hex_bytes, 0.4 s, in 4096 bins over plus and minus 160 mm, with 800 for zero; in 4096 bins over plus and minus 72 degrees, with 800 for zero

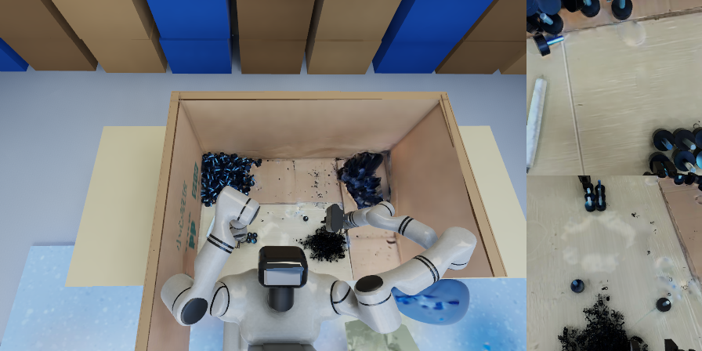R 279 1126 220, -34 94 5, 13 0 99, 31. L -71 1209 174, 0 100 0, 99 0 -13, 5. Camera 1237, 2 93 37, 100 -2 0

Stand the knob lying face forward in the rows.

8008008008008008007B281D825807800800800FFF
